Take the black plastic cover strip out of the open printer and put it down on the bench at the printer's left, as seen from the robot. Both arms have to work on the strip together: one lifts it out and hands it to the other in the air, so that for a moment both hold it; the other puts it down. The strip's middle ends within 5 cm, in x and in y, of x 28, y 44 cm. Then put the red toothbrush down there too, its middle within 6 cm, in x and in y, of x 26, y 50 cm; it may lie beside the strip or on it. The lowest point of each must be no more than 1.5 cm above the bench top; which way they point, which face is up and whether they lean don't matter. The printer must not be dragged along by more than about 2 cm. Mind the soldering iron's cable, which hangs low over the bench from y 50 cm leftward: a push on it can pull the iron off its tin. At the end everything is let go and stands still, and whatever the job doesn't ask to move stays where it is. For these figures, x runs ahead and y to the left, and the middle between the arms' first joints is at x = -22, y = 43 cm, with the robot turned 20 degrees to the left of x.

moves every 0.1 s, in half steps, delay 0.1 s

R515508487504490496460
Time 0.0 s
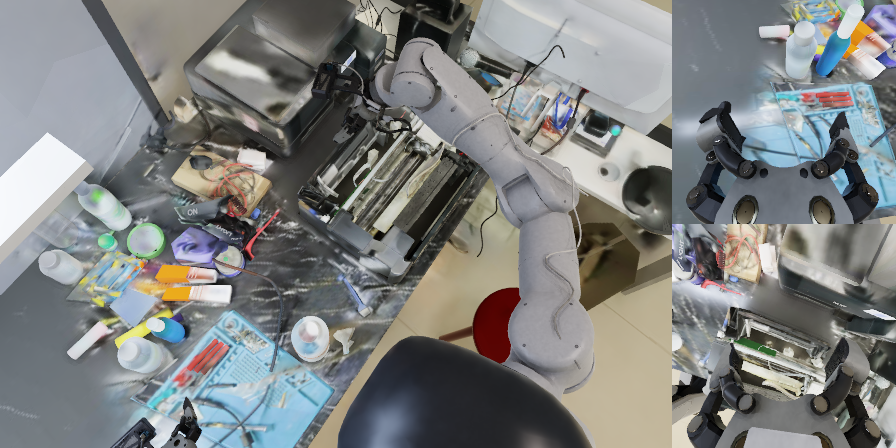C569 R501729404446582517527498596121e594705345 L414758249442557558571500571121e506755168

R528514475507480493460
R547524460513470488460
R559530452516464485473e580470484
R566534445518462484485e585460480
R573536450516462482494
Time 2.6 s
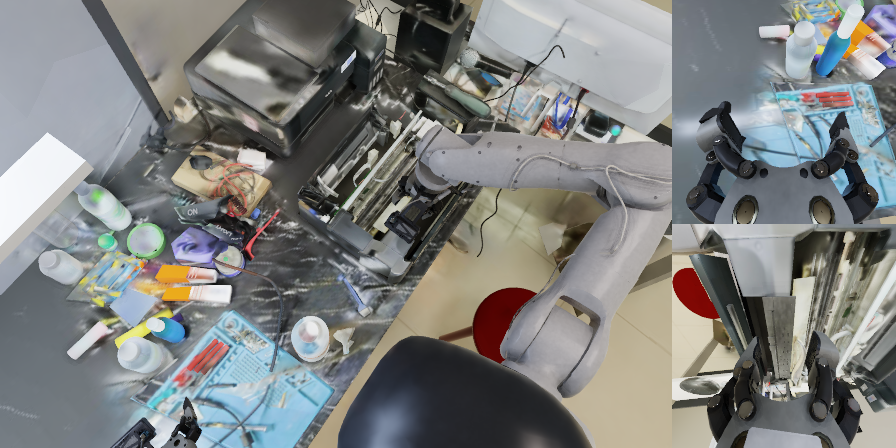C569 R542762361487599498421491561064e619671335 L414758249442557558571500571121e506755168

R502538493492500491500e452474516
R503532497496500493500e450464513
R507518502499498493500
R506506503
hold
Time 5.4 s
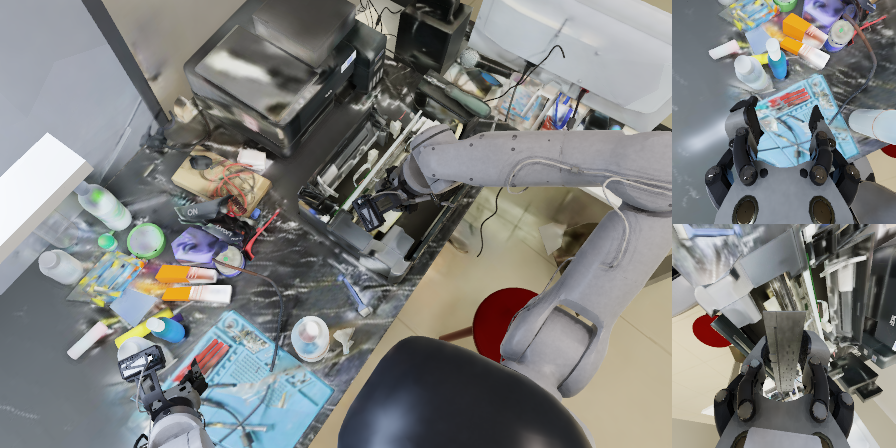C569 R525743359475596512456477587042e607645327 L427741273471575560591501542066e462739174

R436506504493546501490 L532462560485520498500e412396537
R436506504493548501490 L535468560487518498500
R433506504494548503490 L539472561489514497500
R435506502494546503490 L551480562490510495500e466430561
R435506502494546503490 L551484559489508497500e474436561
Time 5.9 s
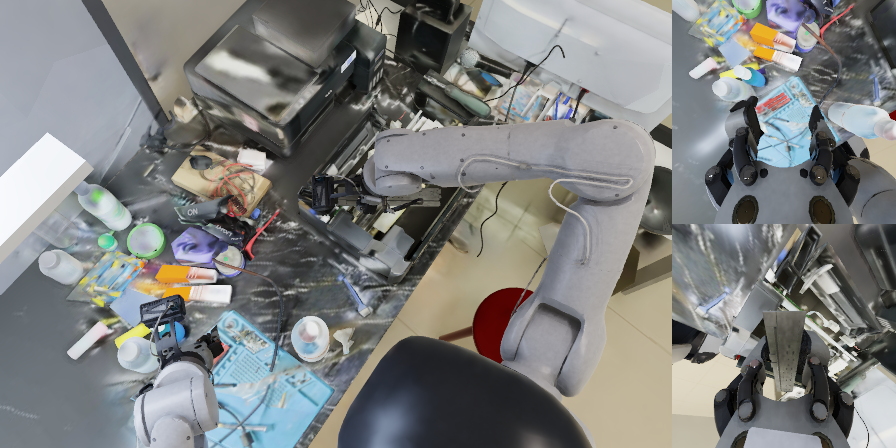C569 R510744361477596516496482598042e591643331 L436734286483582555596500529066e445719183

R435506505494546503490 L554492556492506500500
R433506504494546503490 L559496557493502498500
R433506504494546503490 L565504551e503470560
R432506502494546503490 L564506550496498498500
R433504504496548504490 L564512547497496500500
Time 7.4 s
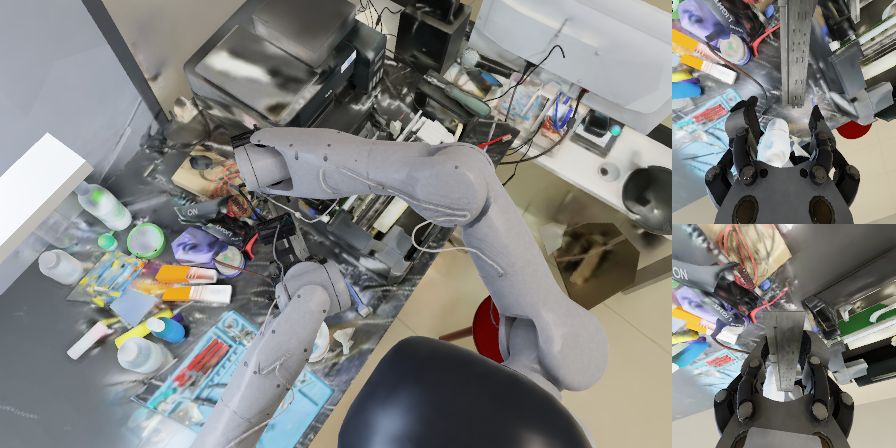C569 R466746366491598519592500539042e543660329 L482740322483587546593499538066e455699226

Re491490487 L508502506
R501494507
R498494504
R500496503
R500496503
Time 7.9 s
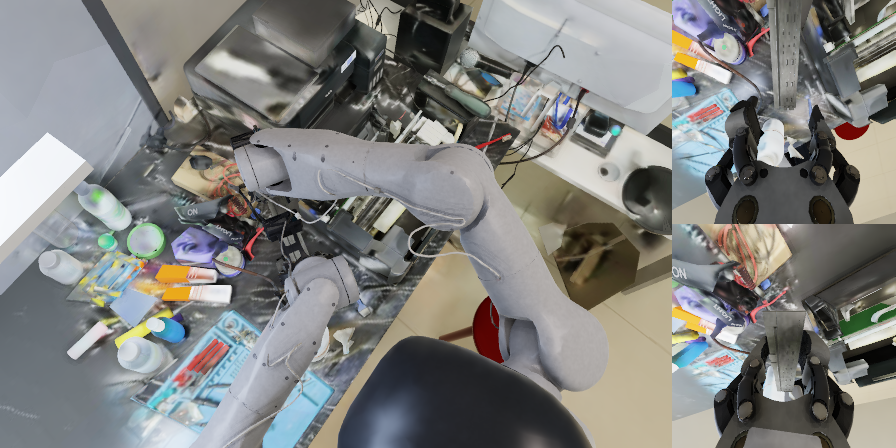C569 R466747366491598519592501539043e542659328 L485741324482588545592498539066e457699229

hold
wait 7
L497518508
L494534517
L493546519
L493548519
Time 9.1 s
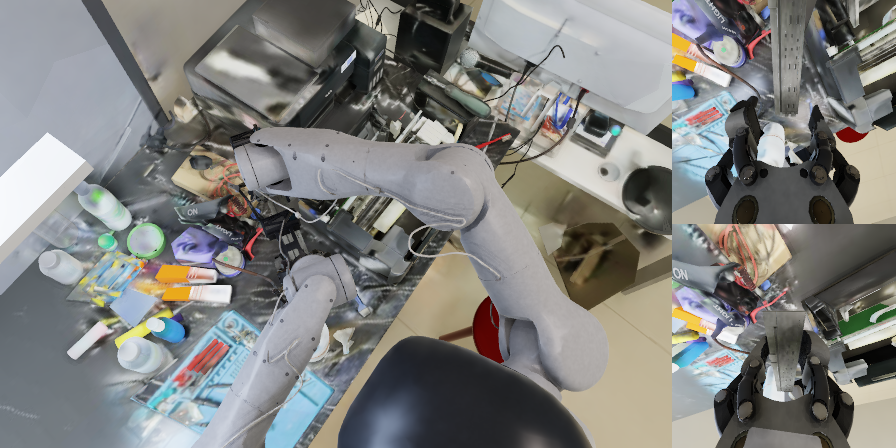C569 R466746366491598519592501539043e542658328 L483745327482587545592499539066e459700230

L495540515
L498532510e507506505
L503516506e503498503
L501506501
hold
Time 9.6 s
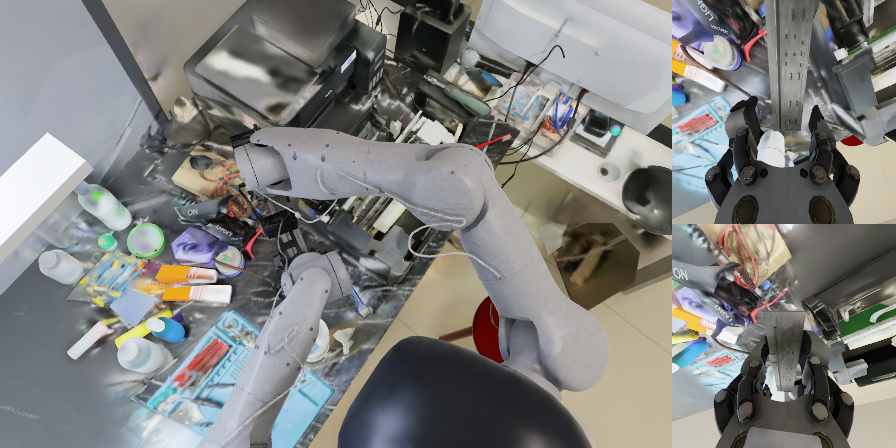C569 R466746366491598519592501539043e542658328 L482752330482588545592499540066e461703231

hold
hold
L503500500500502500460
L501500499500502500460
L501500499500500500460
L500500500500500500460
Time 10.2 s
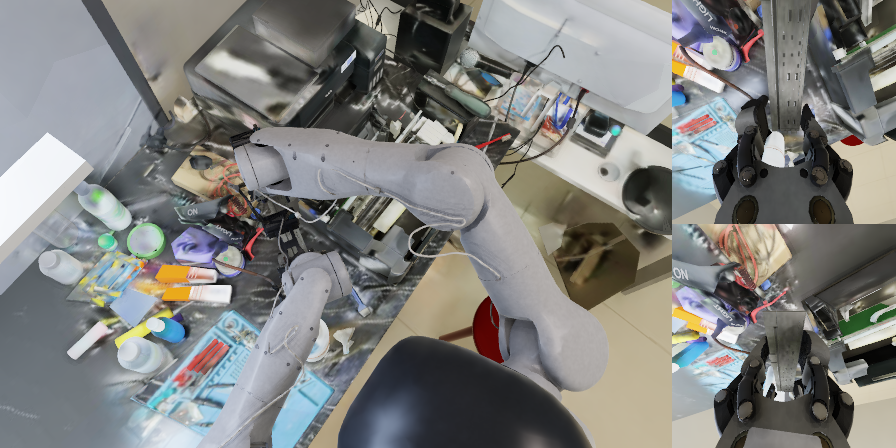C569 R466746366491598519592501539043e542658328 L482752330482587545592499539042e461703231

L500500500500500500460
L500500500500500500460
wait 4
R500500500501500499516
R500500500501500499516
R500500500500502500514
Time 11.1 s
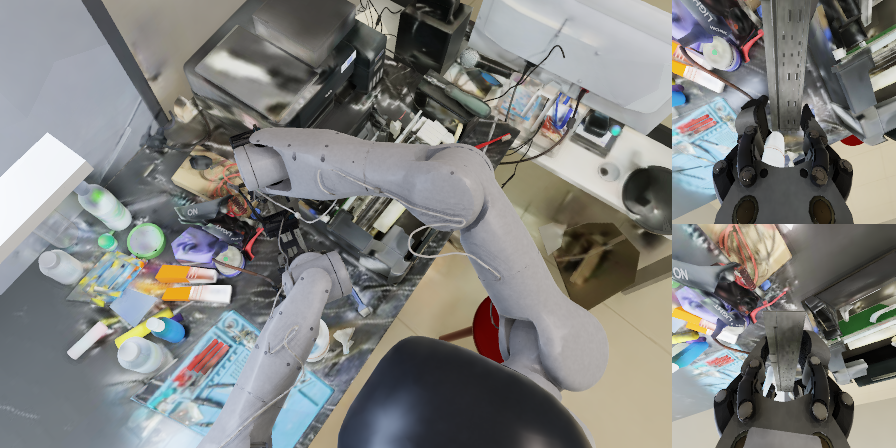C569 R466746366491598520592500540048e542658328 L482752330482587545592499539042e461703231

hold
hold
hold
hold
R503480497
R506458497
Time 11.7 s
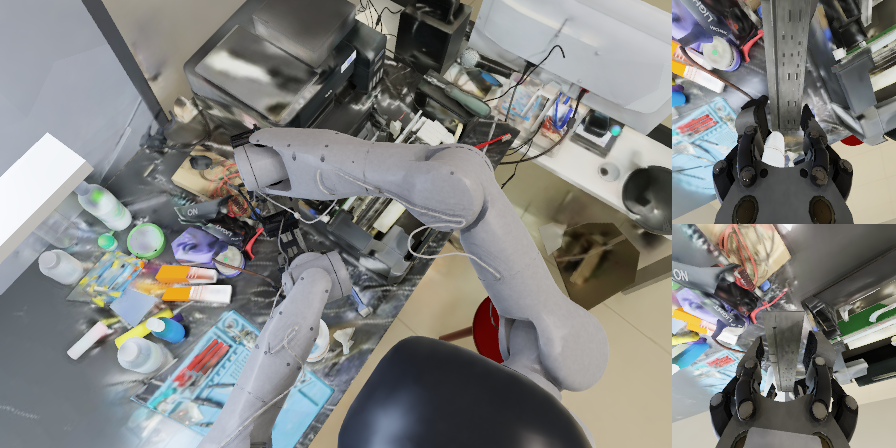C569 R466746366491598520592500539057e543657328 L482752330482587545592499539042e461704231

R524430505501504501500 L507520496496496498490
R539416510501508501500e538436482 L515538492490492495490
R577436519500520506500e571432495 L525556488486490494490
R608460529502530509500 L526558490486488491490
R629490532501536507500 L526562487486488491490
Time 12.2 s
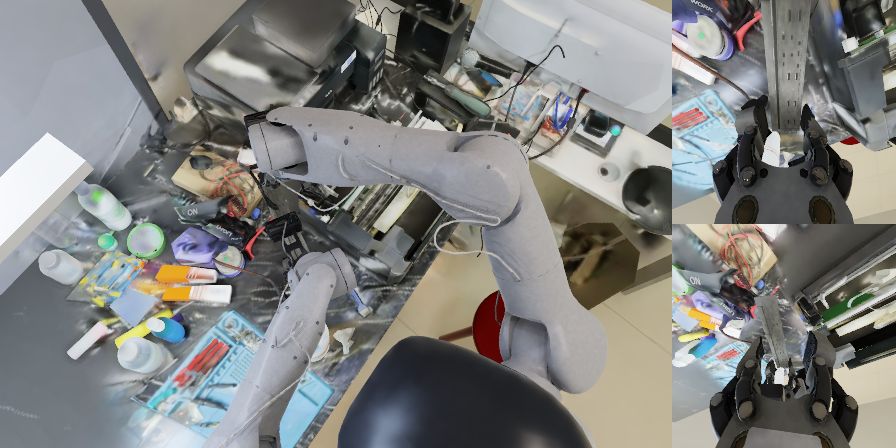C569 R474732367490597520595503532057e550647326 L484758329482590540590499544042e464705233

R625500527499536511500 L526562487485488492490
R623506523499534511500e612474504 L526562487485490492490
R626508523498534510500e601470487 L526562487488490492490
R629504529501536507500 L522562488489490494490
R625504527499536511500 L522562488490492495490
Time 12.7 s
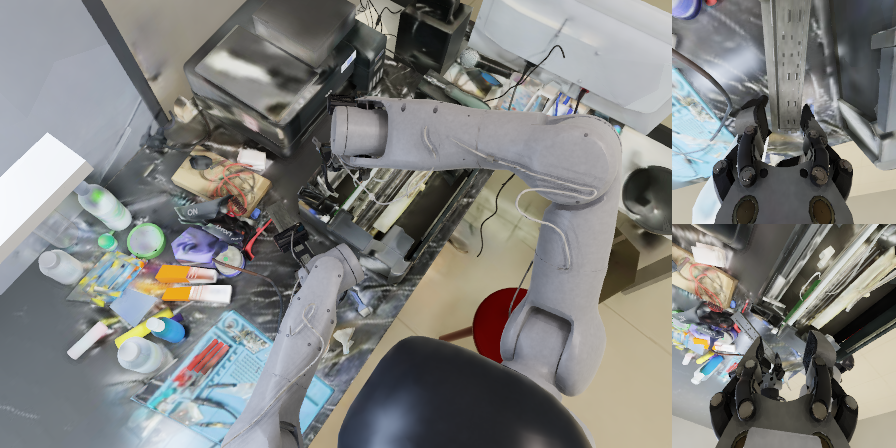C569 R509732376490596526599511498057e581640329 L490774327485595526585498553042e472711236

R623506526499536511500e595488474 L518562490494494497490
R622508524499536511500e577478460 L515564489
R626504529502538509500 L510550491
R626504529501538510500 L509536492
R622506527501536513500e556484452 L506526497
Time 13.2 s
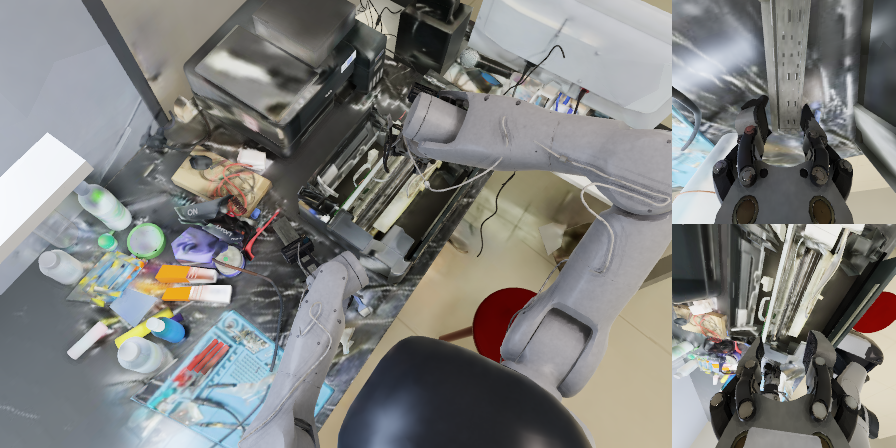C569 R541733383491595530592519466057e602638323 L493788324486596523583499556042e478717236

R620506526501536513500e539476448 L504524496
R629504529501538507500 L503514497
R626504529501538510500 L501506499
R623510532501538510500
R622514533501538510500e528502477
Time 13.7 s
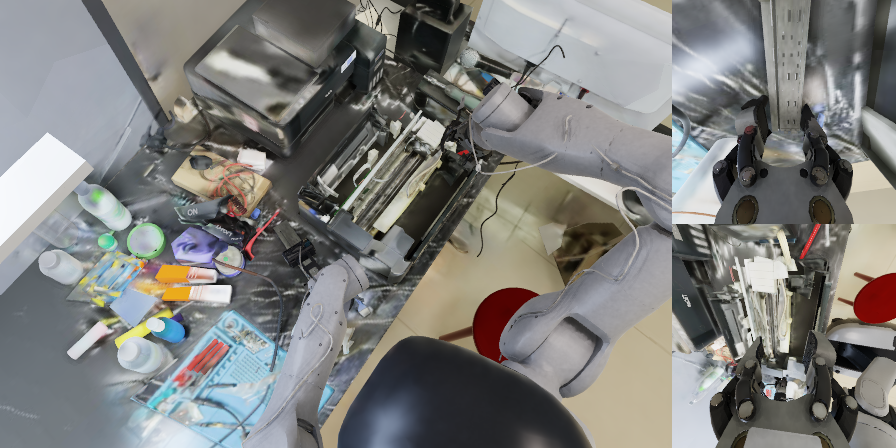C569 R569736389492594532577527442057e614636314 L494791324486596523583499556042e479719236

R611536540501536513500e523516498
R605554545499536511500
R584580545497532511500
R564594550498526510500
R546606545498522510500
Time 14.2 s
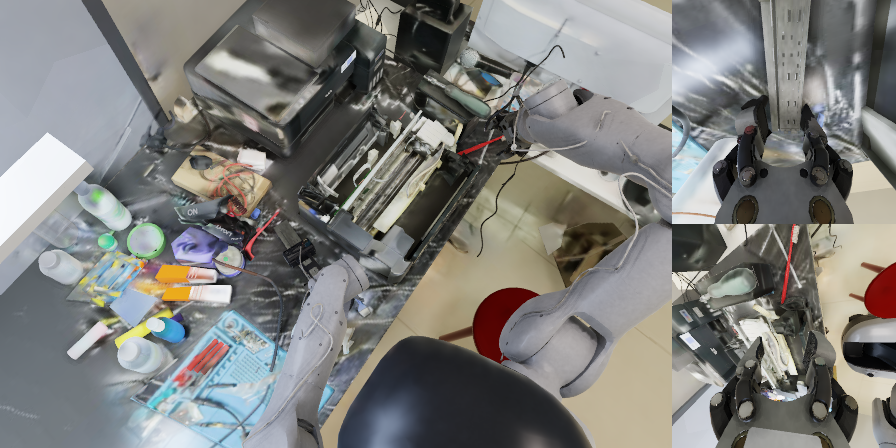C569 R596748400492593536550534421057e620644316 L494791324486596523583499556042e479719236

R539608543497520508500
R530590533495516507500
R521572527497512506500
R511540515498506504500
R503516503
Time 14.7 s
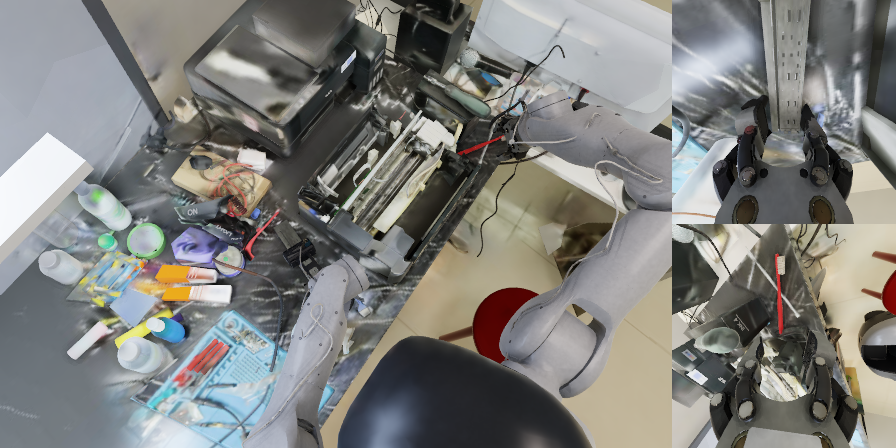C569 R604767409492593535537536414057e623659327 L494791324486596523583499556042e479719236

hold
hold
hold
R497514506500500500467 L500500500499500499518
R492526512499500501467 L500500500499500499518
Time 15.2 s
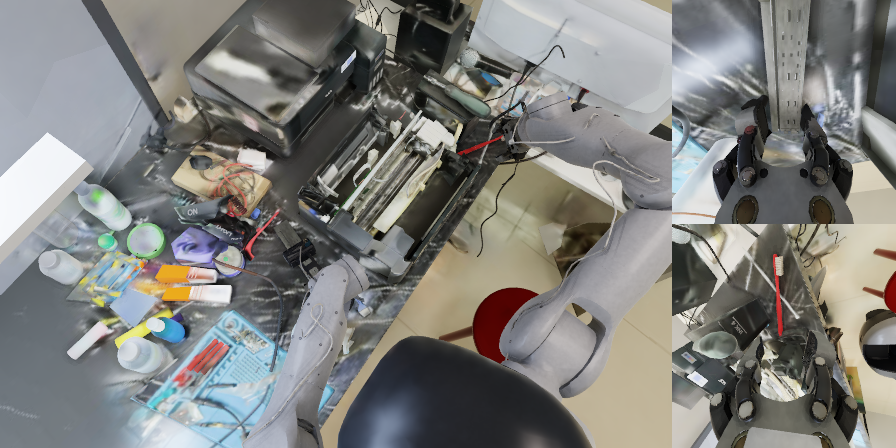C569 R604770410491593535536536414051e623661328 L494791324486596523583499556042e479719236

R485534516498500504478 L500476503500502500516
R485536516498500504495 L498452504504504502500
R484538515 L492418510508508503500
R484538515499498501500 L490398509510512505500
R482538516498498504500 L487378515512514508500
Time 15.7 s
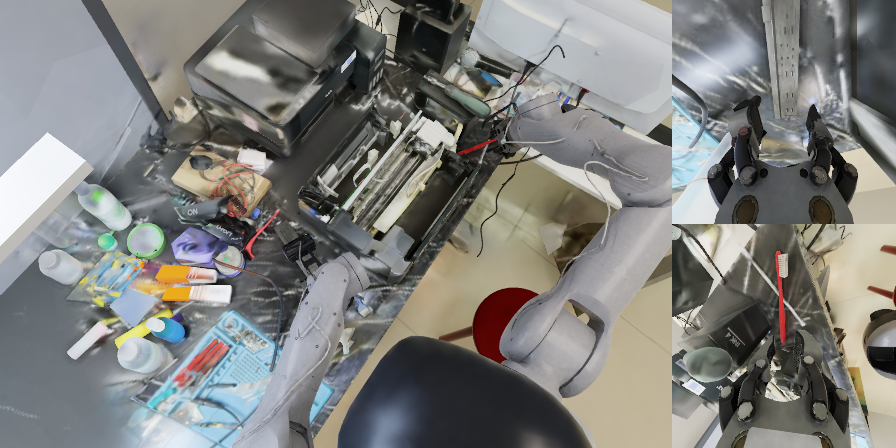C569 R602776413490593535536536414025e623669332 L494783324486596525585498553058e475716235

R482540516 L488370514514514506500
R485540516 L478368509514514506500
R485540513498500504500 L472370501514514506500
R488534511 L450382483515514508500
R491528508 L435394467517514506500
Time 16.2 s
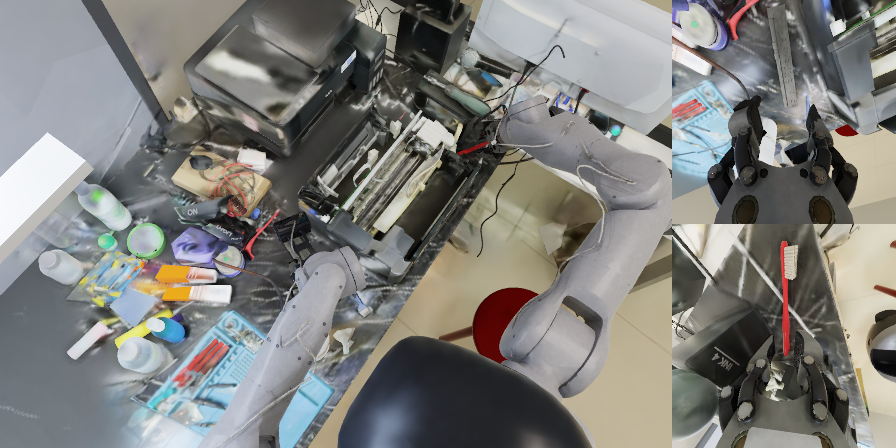C569 R598786418487593534536536414025e623682334 L488751326484591538591499540058e462701231

R493522507 L416422449515512505500
R494518505 L410442436514512504500
R494514505 L402466427514510504500e429490386
R494512505 L402476424514508504500e439496379
R494506505 L402484424510506505500
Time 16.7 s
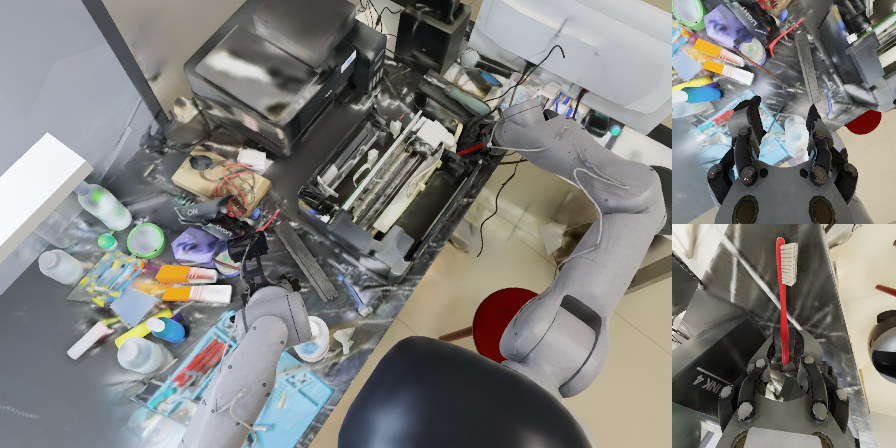C569 R598791419487593533536536414025e623689335 L467735311486585551596498529058e444697210

R496502501 L407484427511506503500
L425486441510506502500
L440488452508504500500
L472492475
L491496490
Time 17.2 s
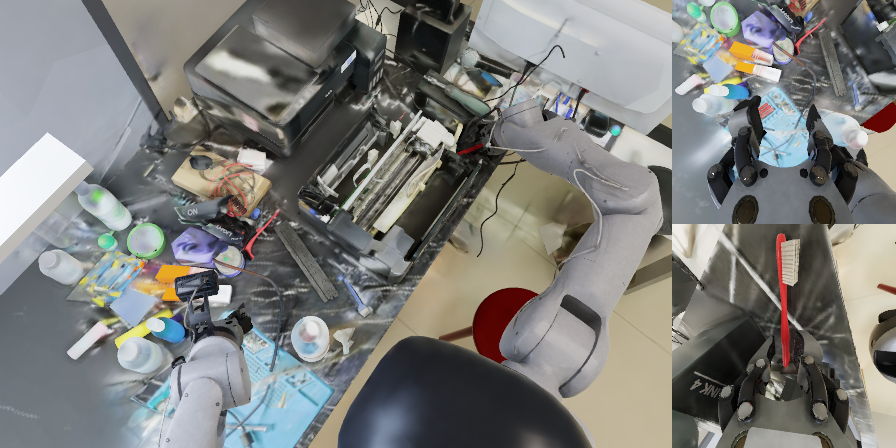C569 R597792420487593533535536414025e623691335 L449733297486580558597499524058e438698187

L506498500
hold
hold
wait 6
R499498501500500500475
R499498501500500500475
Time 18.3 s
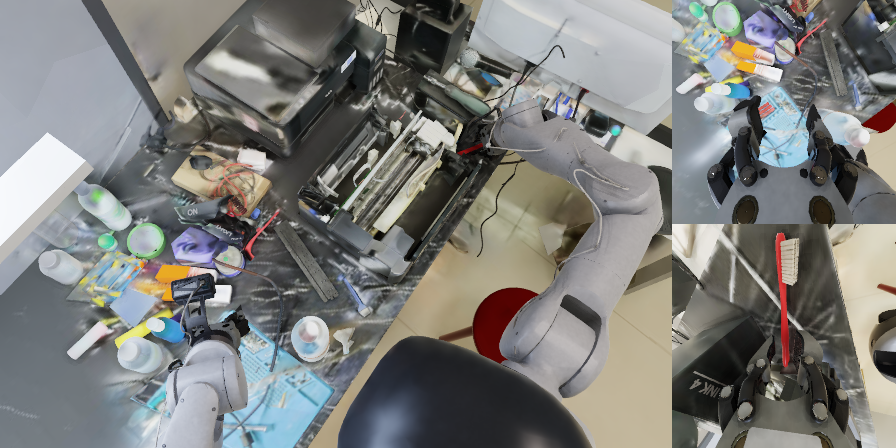C569 R597792420487593533535536414019e623691335 L448732296486580559597499524058e438698185

R499498501500500500486
R500500500500500500493
R499500499500500500493
R499500499500500500493
hold
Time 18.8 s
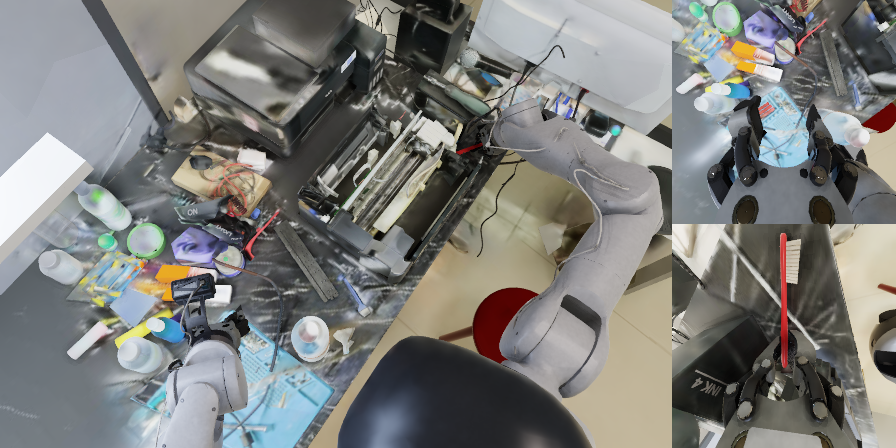C569 R597791420487593534535536414008e623690335 L448732296486580559597499524058e438698185

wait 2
R518492508
R535482514
R563462522
R575448524
R572416508
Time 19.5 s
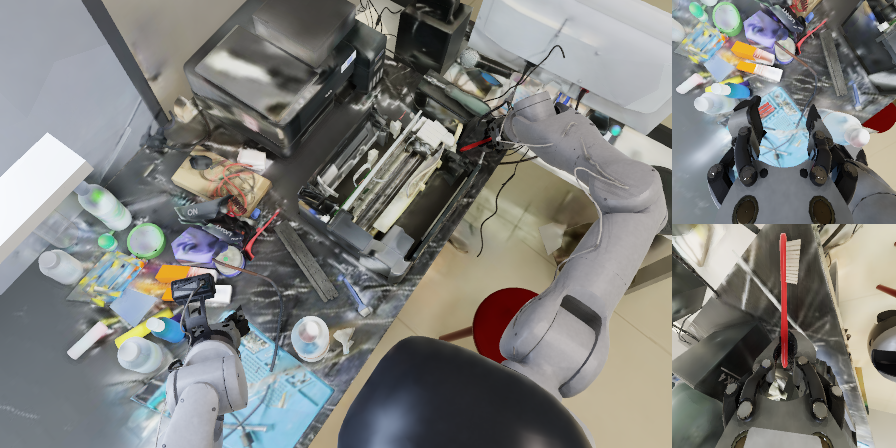C569 R604787422485593533535536414008e623686334 L448732296486580559597499524058e438698185

R557392486
R529378463500494494493
R507378451502490496493
R472388439501480499493
R457396434503474497493
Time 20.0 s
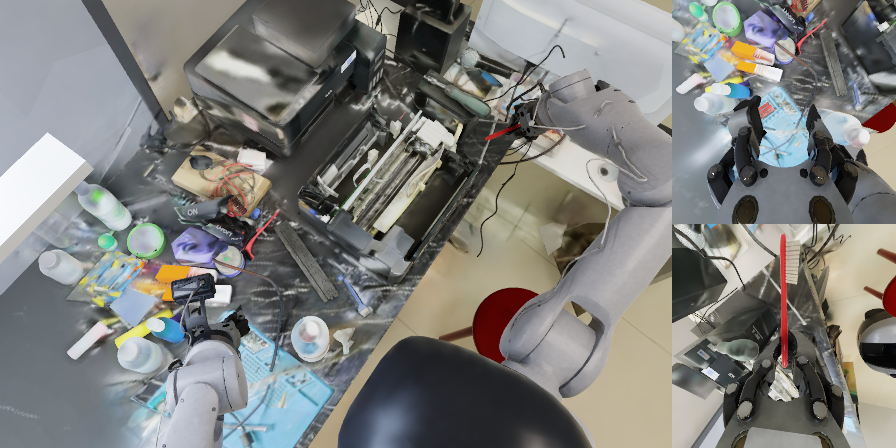C569 R610761415485593532540536416008e622661328 L448732296486580559597499524058e438698185

R434414427503468500493e506424435
R422428425503466500493e509440438
R405452424504462502493
R395466425504458502493
R389484425503456500493
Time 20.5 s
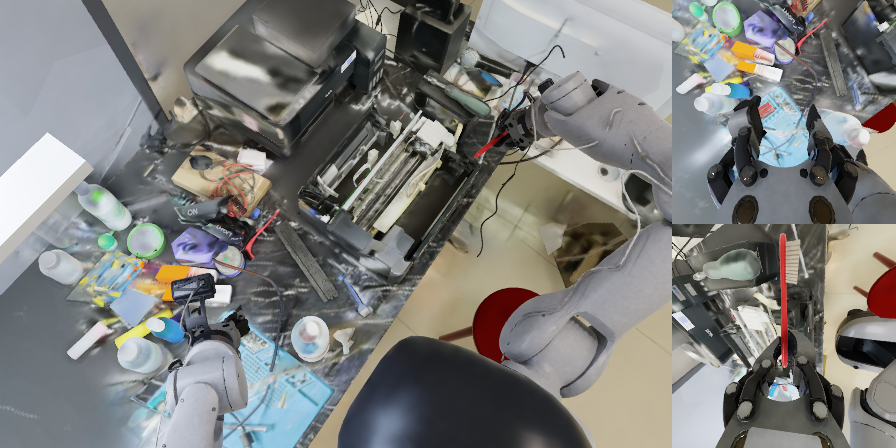C569 R592745398476593529563537432008e622644315 L448732296486580559597499524058e438698185

R387494429503456500493
R387502429503456500493
R387506429503456500493e505510509
R387508429503456500493e505518517
R383506428501456501493
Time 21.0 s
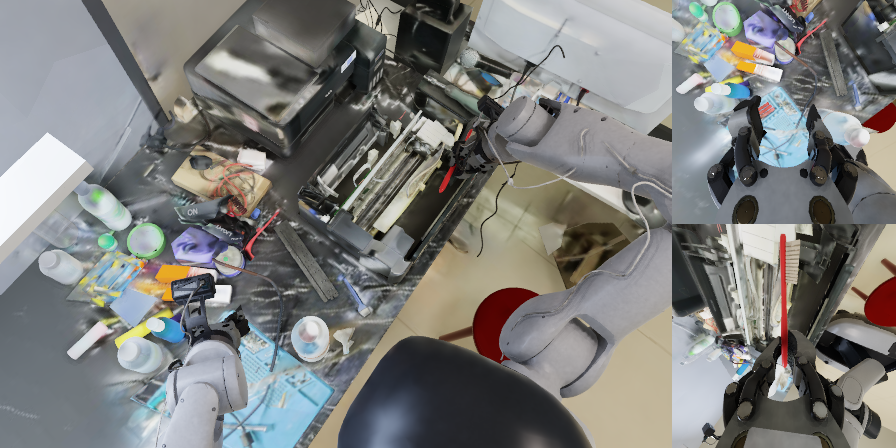C569 R564744381468592521584538462008e621642314 L448732296486580559597499524058e438698185

R385506426501456501493
R386508425501456501493
R386510425500454500493
R388510426501454499493e474544558
R388512426501456499493e467548562
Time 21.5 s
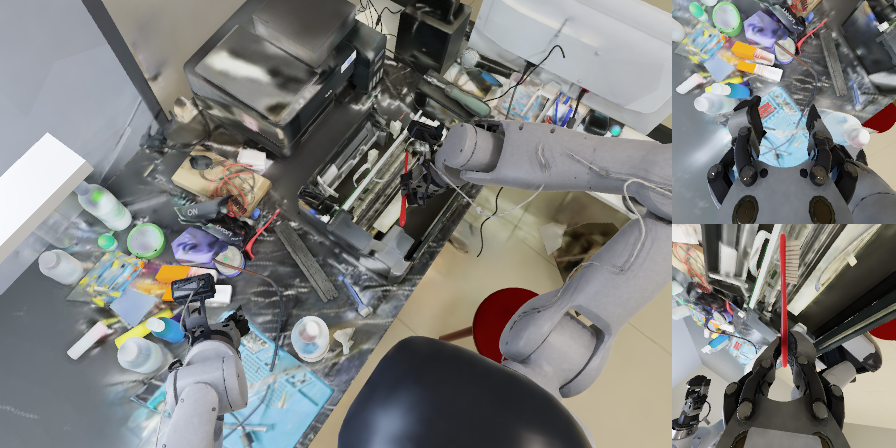C569 R535745365462592509592538498008e616647323 L448732296486580559597499524058e438698185

R385510423500456503493
R388512424500456500493
R392512428501456499493
R393522430501458499493
R396532432500460497493
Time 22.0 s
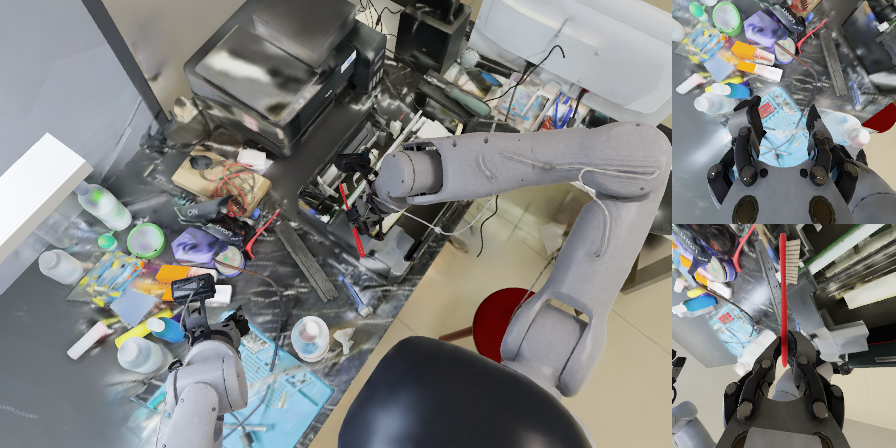C569 R509747348460592497587539530007e602652334 L448732296486580559597499524058e438698185

R404558439497464494493
R409578447496470493493
R428604460493480493493
R439616469492488491493
R456620478492494491493
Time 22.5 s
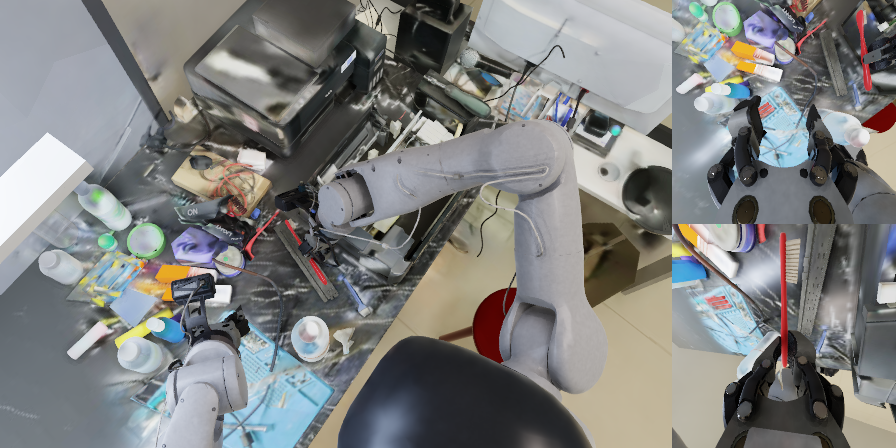C569 R483763334465592484576538552007e568657339 L448732296486580559597499524058e438698185

R458614481490494492493
R470594484493496493493
R472576487495496494493
R479550489494498497493
R487536495
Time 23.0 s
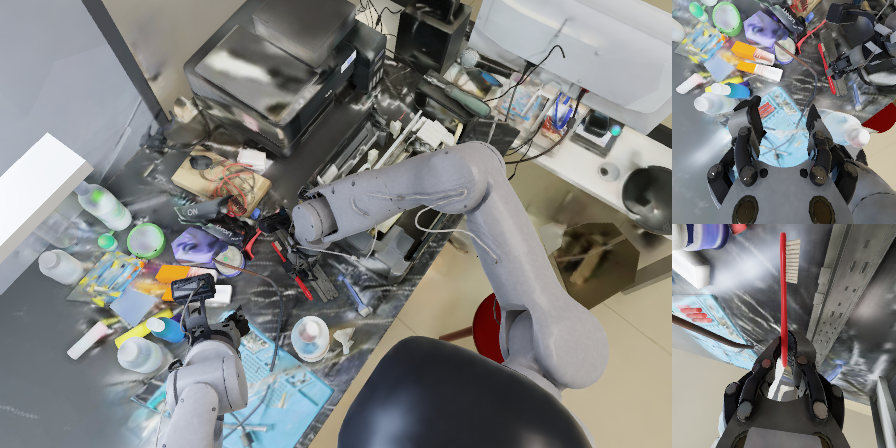C569 R475785331470593477576538553007e550671338 L448732296486580559597499524058e438698185

R490526495
R490522495499498499493
R493512498
R496504501
R497500500
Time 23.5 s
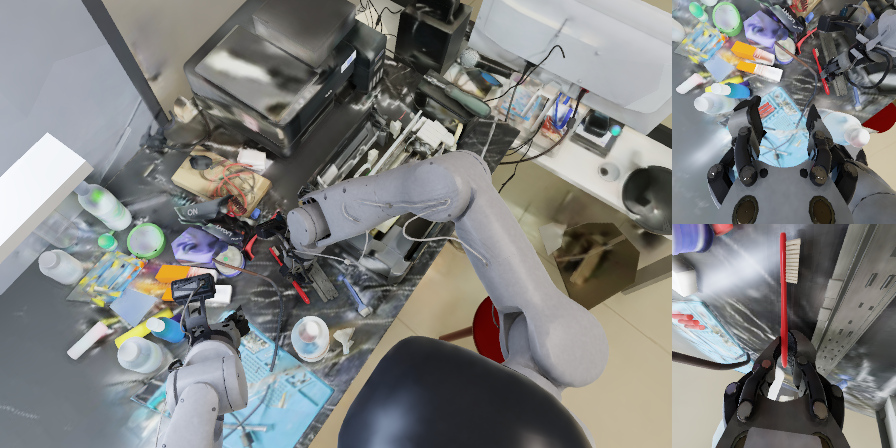C569 R472792330472593476576537553007e546677337 L448732296486580559597499524058e438698185

hold
hold
R499500499500500500515
R499500499500500500515
R500500500500500500512
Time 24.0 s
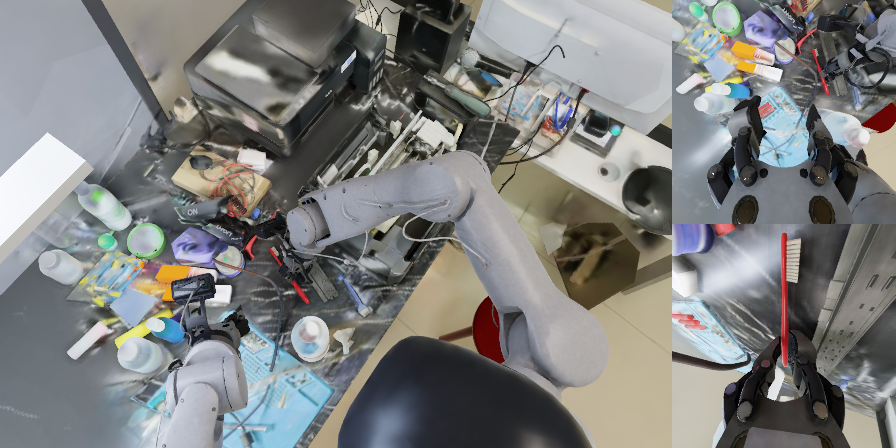C569 R472792330472593475576537553014e546677337 L448732296486580559597499524058e438698185

hold
hold
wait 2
R505482506
R512462511
R516436521
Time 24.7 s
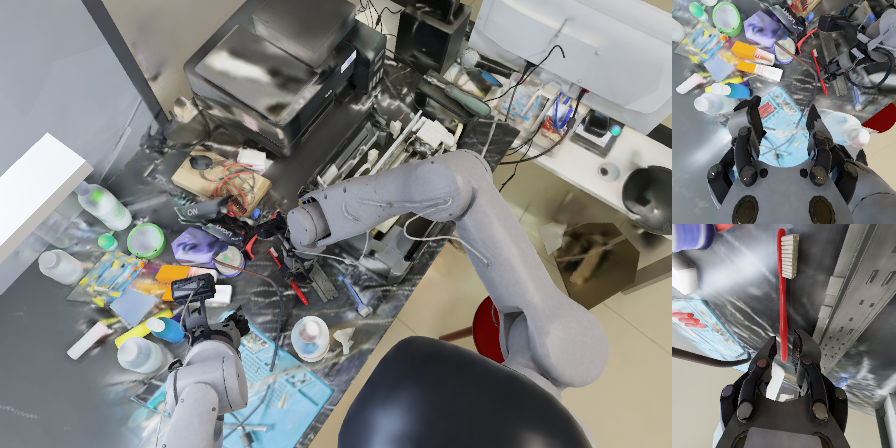C569 R473790330472593475576537553021e547675337 L448732296486580559597499524058e438698185

R520424525
R520418528
R521418527
R519428524
R516436521
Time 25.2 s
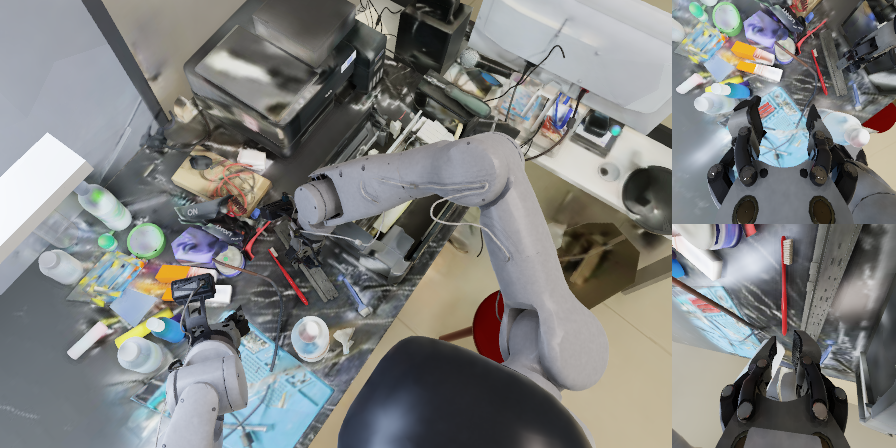C569 R478772335472593475576537553021e556664338 L448732296486580559597499524058e438698185

R509464513
R502484509
R503498503
hold
hold
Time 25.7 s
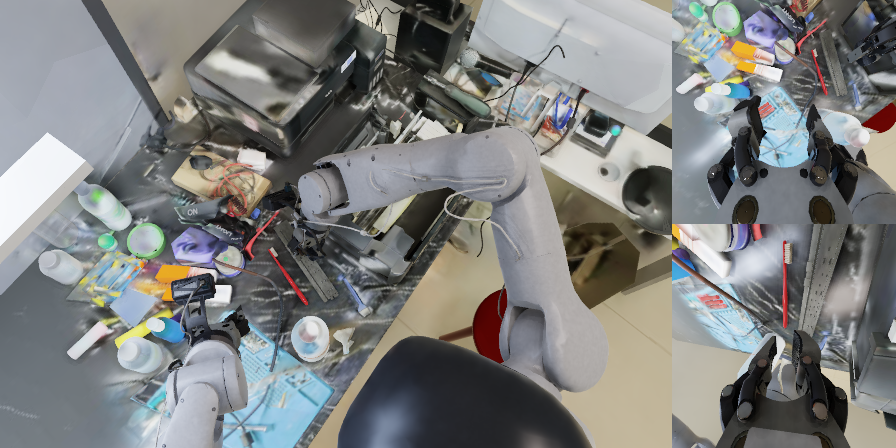C569 R480766337472593475576537553021e560660338 L448732296486580559597499524058e438698185

hold
hold
hold
hold
hold
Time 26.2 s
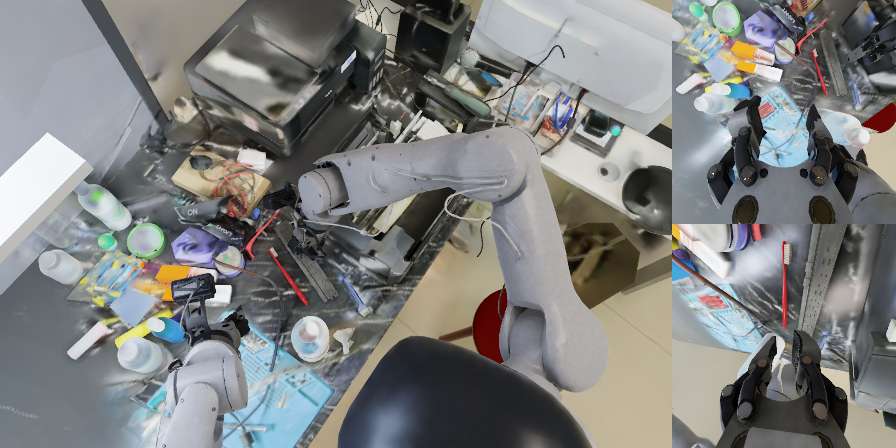C569 R480766337472593475576537553021e560660338 L448732296486580559597499524058e438698185

hold
hold
hold
hold
hold
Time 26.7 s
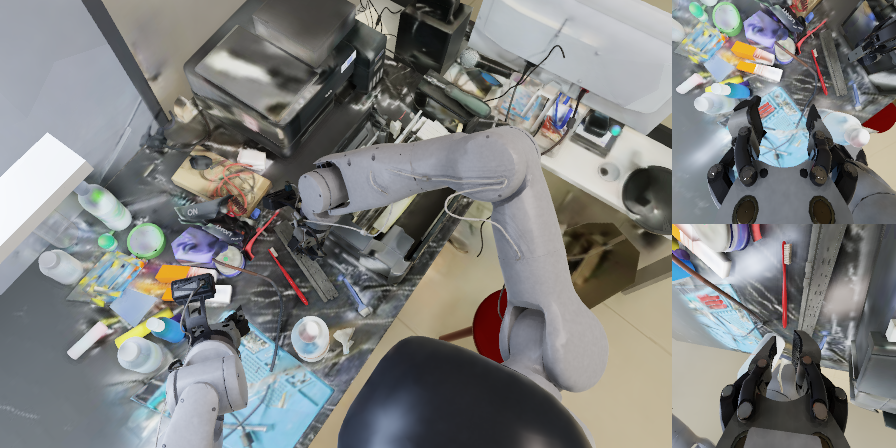C569 R480766337472593475576537553021e560660338 L448732296486580559597499524058e438698185

done
